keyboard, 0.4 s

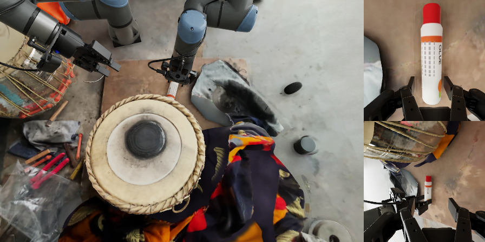R -216 508 356, 66 74 -13, -73 67 15, 62. L -20 695 434, -17 98 2, -96 -17 23, 54. Camera 755, 1 94 35, 100 -1 0

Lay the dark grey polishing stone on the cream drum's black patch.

L> r20 x1
